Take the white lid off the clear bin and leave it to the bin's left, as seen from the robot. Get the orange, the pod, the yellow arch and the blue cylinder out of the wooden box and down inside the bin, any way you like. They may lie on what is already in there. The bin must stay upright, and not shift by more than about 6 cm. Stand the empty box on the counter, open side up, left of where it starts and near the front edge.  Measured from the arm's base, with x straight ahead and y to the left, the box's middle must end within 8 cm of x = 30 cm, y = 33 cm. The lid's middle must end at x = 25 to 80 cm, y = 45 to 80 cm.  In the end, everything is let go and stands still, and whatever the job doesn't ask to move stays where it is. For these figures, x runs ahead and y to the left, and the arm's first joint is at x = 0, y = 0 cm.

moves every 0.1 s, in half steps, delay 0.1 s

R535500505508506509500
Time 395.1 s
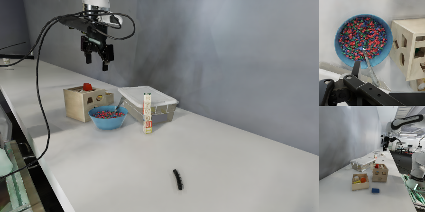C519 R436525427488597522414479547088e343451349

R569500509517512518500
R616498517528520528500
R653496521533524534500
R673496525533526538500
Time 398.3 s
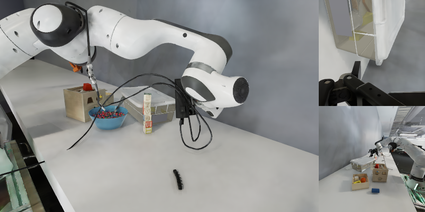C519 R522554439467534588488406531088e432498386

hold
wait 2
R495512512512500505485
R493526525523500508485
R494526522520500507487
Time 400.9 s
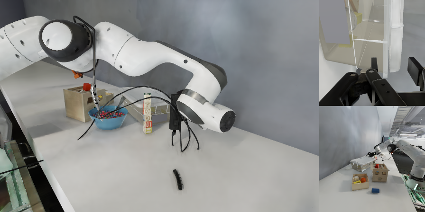C519 R519560450465513593496401512047e435506386

R499494503
R500496500
hold
hold
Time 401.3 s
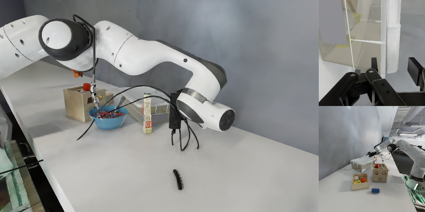C519 R518559450465513593496401512047e434505387

R502504499
R502504499
R502504499
R502504499
R503504501
R503504501
hold
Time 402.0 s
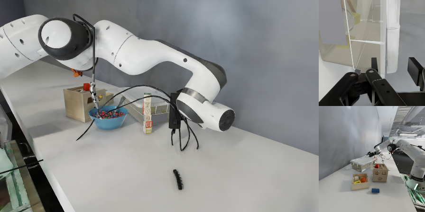C519 R518559450465513593496401512047e434505387

hold
hold
R500502500500500500460
R500502500500500500460
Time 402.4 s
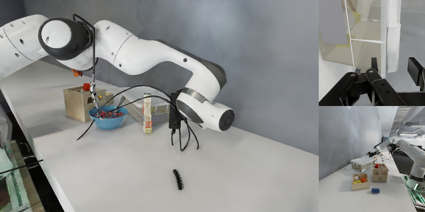C519 R519560450465513593496401512045e434505387

R499502498500500500460
R499502498500500500466
R499502498500500500474
R499502498500500500483
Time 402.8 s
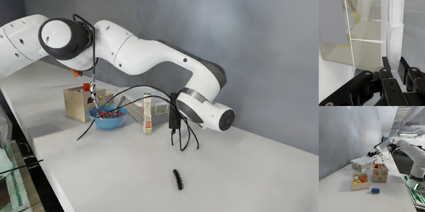C519 R519560450465513593496401512018e434505387

R499502498500500500483
R499502498500500500483
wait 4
R494466510
R489434518
R484398528
R479372535
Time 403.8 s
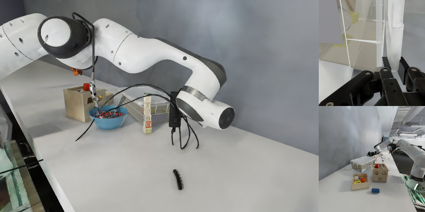C519 R518556451465513593495401512017e433502387

R474356540
R471350542
R471350542499502505490
R471350542499502505490
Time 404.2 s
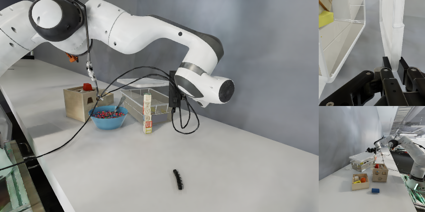C519 R516537457465514593492401512016e429492389

R477396529500502507490
R484438516500502507490
R491476508500502507490
R495494503500502509490
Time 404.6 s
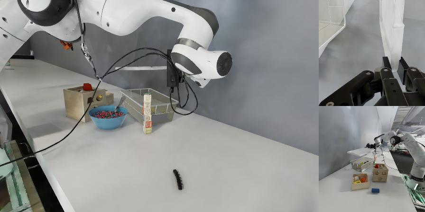C519 R513522461465514592492401512016e423483390

R498496504500502509490
R499492505500502507490
R500488504
R501486502
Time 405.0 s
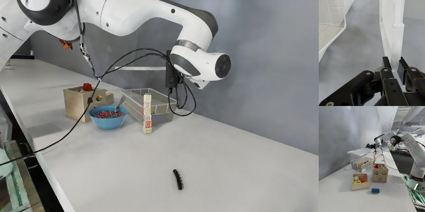C519 R513523461465514593494401513016e423483390

R500488500
R501492497
R501498497
hold
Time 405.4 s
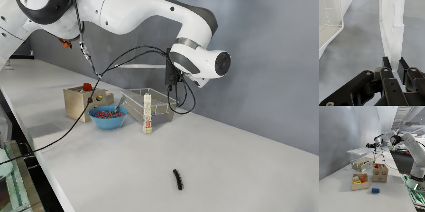C519 R513521462465514593495401513016e423482390

hold
hold
hold
hold
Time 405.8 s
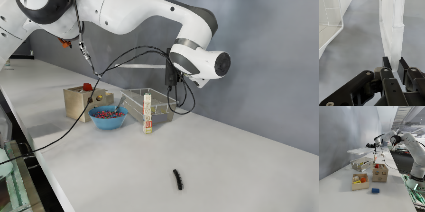C519 R513521461466513593496401513016e422482390

hold
R478494526
R456488553
R428482587496500498490
R404478610495500496490
R388478622494500494490
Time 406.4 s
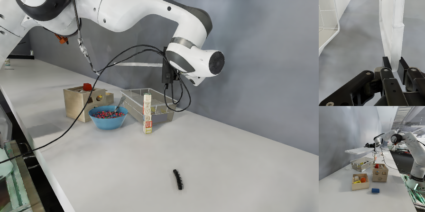C519 R508520469465513593497401513016e419478392

R381480619495502496490
R379486611495502496490
R380492601497502495490
R380498596497502495490
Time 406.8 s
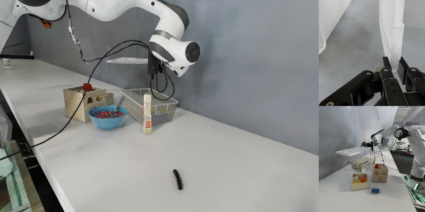C519 R492516489464516592495401516016e407468397

R381502594497504495490
R382508593498504497490
R384508592498504497490
R387508592
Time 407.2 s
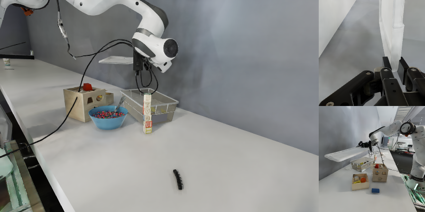C519 R473517506464520591494402519016e396461400

R392506594501504497490
R396506596502506496490
R397506598502506496490
R400506599502506496490
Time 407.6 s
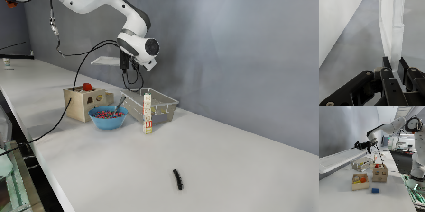C519 R455520523464522590493403521016e388457401

R400508599501506497490
R401512596
R402516595
R401524593501504497490
